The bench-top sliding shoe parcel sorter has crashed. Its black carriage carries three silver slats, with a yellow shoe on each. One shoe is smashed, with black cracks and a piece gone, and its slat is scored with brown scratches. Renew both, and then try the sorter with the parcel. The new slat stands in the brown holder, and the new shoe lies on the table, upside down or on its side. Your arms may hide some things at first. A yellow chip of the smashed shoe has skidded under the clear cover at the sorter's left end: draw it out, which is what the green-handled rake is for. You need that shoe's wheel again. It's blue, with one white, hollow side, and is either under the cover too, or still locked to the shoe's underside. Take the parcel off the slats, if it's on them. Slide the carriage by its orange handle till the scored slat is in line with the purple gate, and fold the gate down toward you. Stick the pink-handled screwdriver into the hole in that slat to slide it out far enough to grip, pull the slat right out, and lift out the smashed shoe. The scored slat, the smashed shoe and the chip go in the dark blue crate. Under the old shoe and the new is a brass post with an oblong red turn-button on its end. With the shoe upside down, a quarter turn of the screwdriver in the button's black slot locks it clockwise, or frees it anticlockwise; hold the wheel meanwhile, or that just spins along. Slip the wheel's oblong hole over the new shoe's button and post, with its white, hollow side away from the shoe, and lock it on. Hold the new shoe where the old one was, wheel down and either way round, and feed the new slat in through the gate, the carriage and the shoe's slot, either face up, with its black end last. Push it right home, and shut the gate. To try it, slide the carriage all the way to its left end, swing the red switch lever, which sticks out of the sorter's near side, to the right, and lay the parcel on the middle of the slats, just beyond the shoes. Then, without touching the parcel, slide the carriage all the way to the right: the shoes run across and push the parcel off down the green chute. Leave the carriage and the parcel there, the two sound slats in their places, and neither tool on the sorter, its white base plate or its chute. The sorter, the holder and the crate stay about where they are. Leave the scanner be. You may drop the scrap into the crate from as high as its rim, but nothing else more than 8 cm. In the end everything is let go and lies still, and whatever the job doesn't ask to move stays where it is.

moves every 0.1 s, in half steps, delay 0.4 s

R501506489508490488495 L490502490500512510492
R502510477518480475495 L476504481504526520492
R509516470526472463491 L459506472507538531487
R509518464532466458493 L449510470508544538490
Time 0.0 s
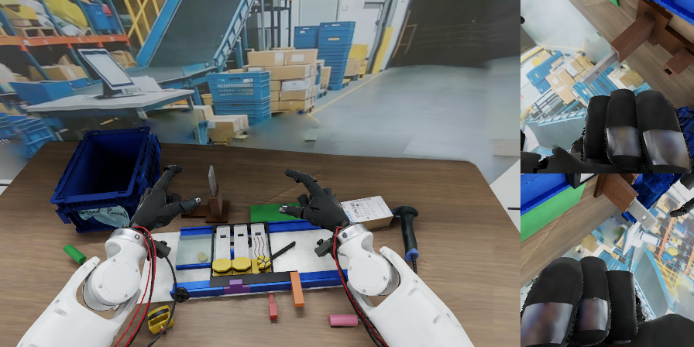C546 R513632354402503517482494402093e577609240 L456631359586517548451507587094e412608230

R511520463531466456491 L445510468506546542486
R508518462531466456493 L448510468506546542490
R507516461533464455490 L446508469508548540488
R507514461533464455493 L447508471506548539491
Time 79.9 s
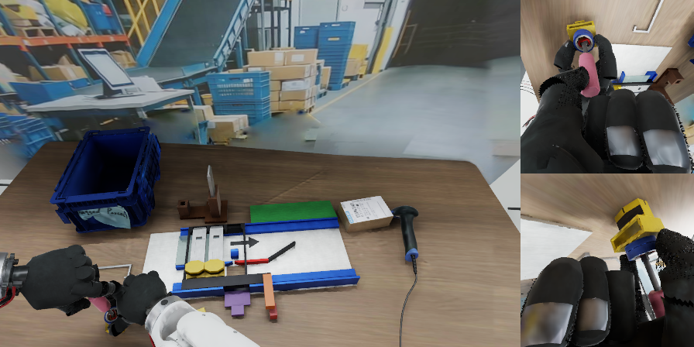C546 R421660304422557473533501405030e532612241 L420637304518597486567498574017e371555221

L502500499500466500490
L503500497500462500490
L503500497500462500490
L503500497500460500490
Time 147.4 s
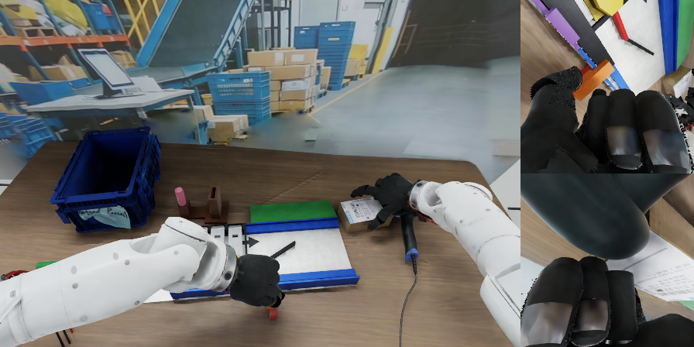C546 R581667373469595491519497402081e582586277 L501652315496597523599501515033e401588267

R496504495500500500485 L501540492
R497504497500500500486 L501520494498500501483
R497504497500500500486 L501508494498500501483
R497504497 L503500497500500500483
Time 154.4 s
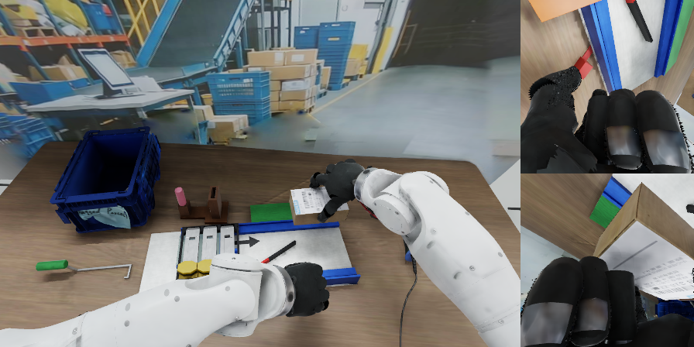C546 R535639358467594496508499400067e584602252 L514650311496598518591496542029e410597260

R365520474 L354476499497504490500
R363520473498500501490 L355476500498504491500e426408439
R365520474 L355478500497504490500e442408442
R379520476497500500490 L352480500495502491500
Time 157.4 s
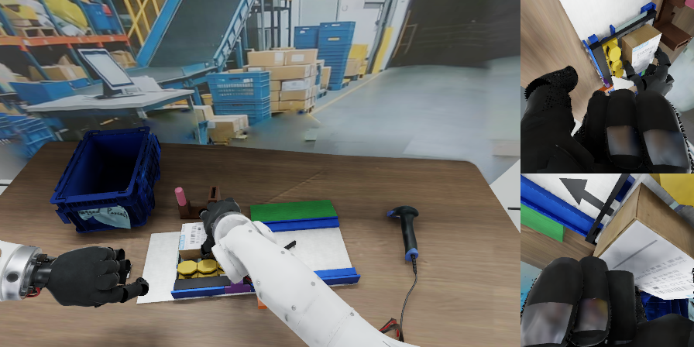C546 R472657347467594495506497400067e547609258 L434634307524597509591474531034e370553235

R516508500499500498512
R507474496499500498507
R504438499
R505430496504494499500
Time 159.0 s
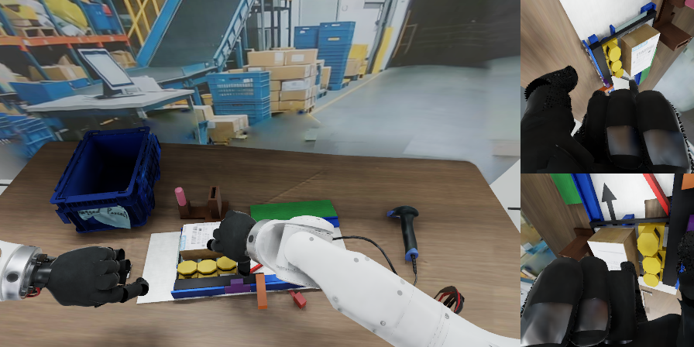C546 R488646327497600503576504436051e580601258 L434634307524597509591474531034e370553235

R534522456513450481500
R525516471510468487500
R516510482505482491500
R508504491502490496500
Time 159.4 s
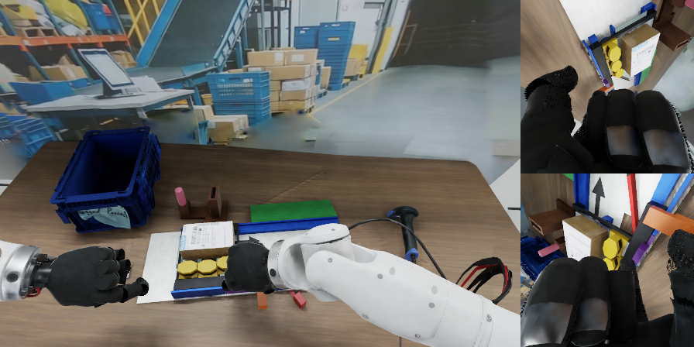C546 R497651315510597520598495479042e592593259 L434634307524597509591474531034e370553235

R504502499
R504500502
R504502502
R504500502
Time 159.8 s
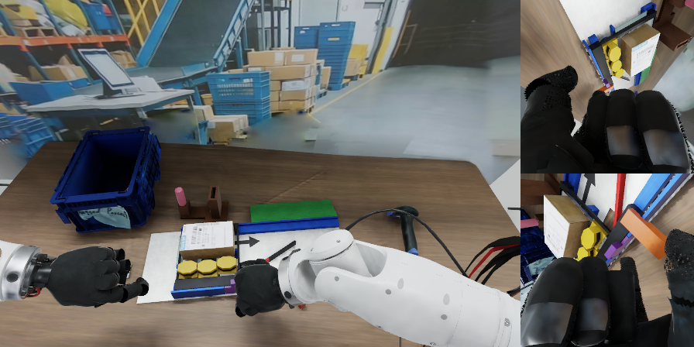C546 R499652312512596525599490491041e595590260 L434634307524597509591474531034e370553235

hold
hold
hold
hold
R499524498
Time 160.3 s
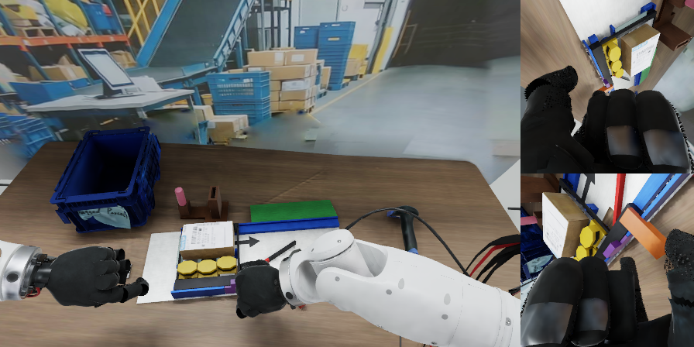C546 R499652312512596525599490491041e595589261 L434634307524597509591474531034e370553235

R496548495
R497550490497500500495
R497540490497500500495
R496520495500500500485
R496510495500500500486
R497502497500500500484
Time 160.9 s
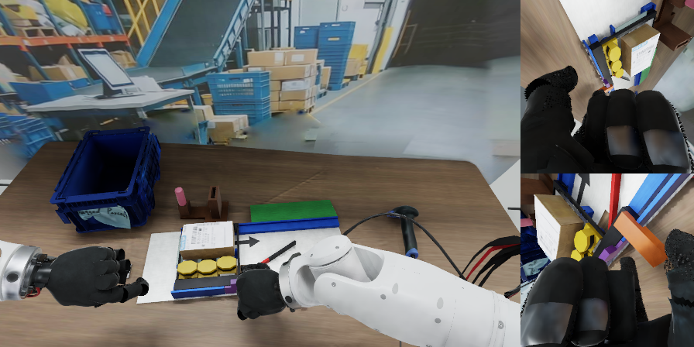C546 R499659312512596525599490491038e594590260 L434634307524597509591474531034e370553235

R497502497500500500490
R497502497498500501494
R497502497498500501494
R533502499500500500494
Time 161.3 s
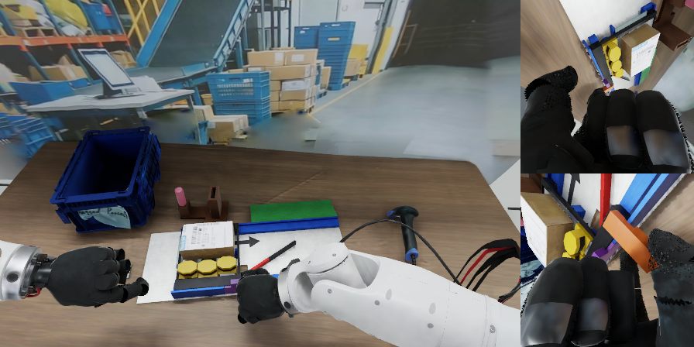C546 R499661312512596526599490491018e593591260 L434634307524597509591474531034e370553235

R569502502
R603502506
R614502507
R623502507
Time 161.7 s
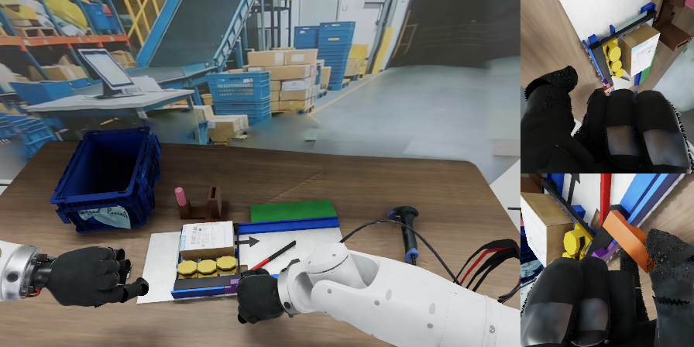C546 R503661312511596526599491491018e597588258 L434634307524597509591474531034e370553235

R623502507
R623502507
R623502507
R624502509
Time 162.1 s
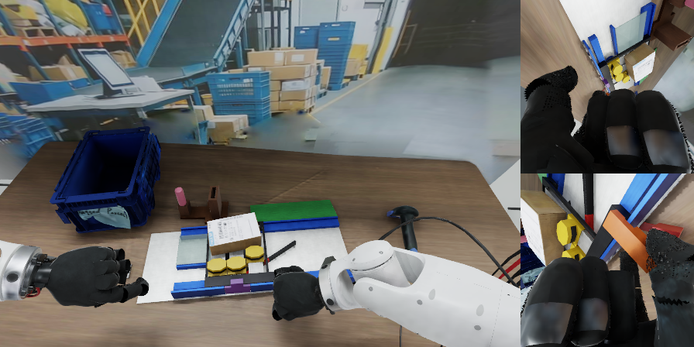C546 R522661313511596526599491491018e606581254 L434634307524597509591474531034e370553235

R624502509
R612502506
R599504507
R571504504
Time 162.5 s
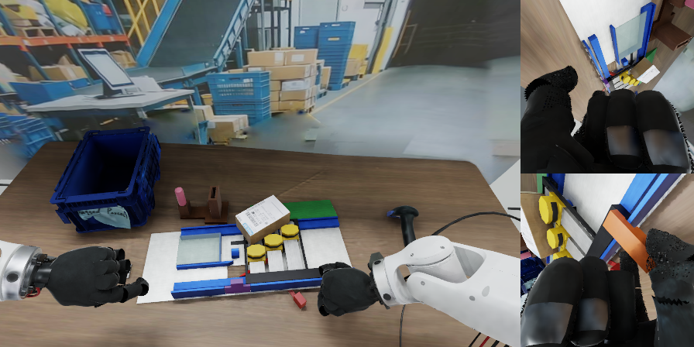C546 R546661315511596526599491491018e613571248 L434634307524597509591474531034e370553235

R552502504
R535502502
R533504502
R521502501
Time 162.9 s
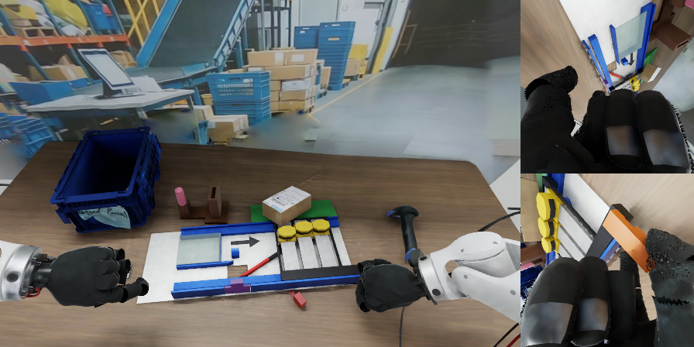C546 R565661317511596526599491491018e616566245 L434634307524597509591474531034e370553235

R516502500
R510502500
R510502500
R510502500
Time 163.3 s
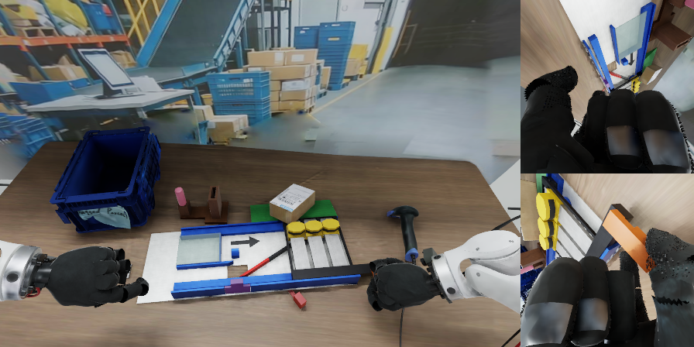C546 R568661317511596526599491491018e616565244 L434634307524597509591474531034e370553235

R508502501
R508502501
R508502501
R508502501
R508502501
R508502501
R508502501
R508502501
R477502498
R448502496
R420500494
R410500494500498503504
R428500495
R448500496
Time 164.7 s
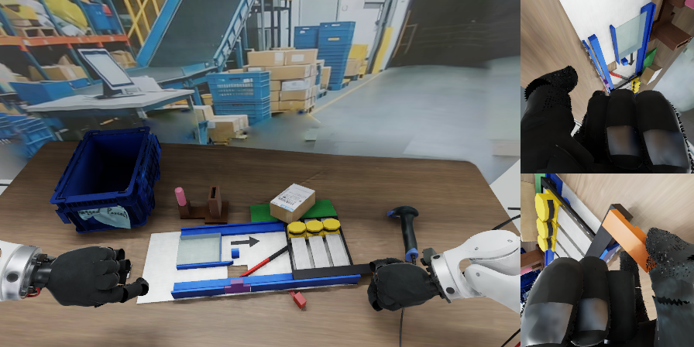C546 R565661316513596525599489490018e616566245 L434634307524597509591474531034e370553235

R475500498
R489500499
R525500502
R555500504
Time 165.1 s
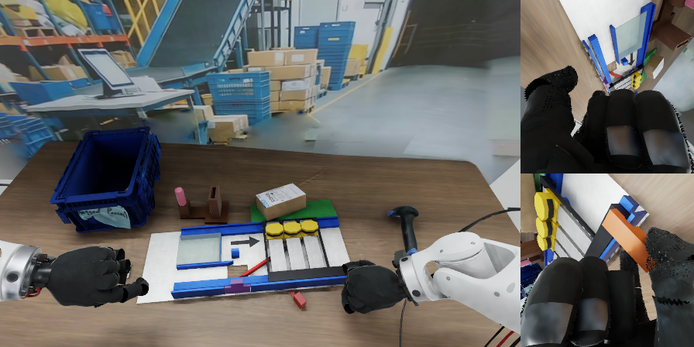C546 R551661315512596525599490491017e614569246 L434634307524597509591474531034e370553235

R576500507
R576500507
R556500505
R539500504
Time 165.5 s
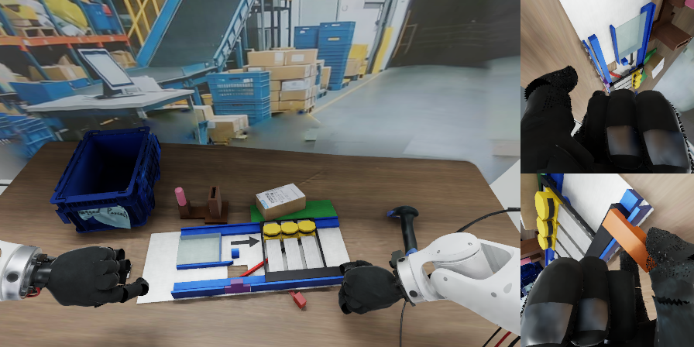C546 R555661316511596525599491492017e615569246 L434634307524597509591474531034e370553235

R525500502
R524500504
R514500501
R510500502
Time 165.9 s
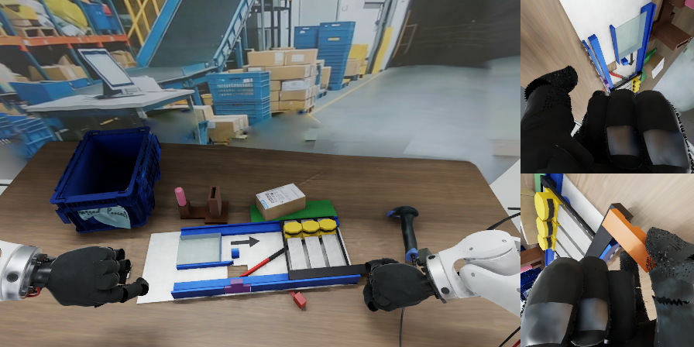C546 R567661317511596525599491491017e616566244 L434634307524597509591474531034e370553235

R510500502
R508500501
R508500501
R510500502
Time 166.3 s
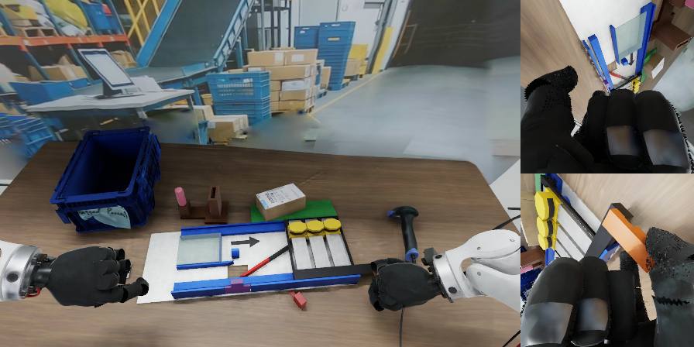C546 R568661317511596525599491492017e616566244 L434634307524597509591474531034e370553235

R510500502
R510500502
R508500501
R508500501
R510500502
R510500502
R510500502
R509496505500502497514
R509494508
R509492508500502497506
R503490510
R502456509
R501420507
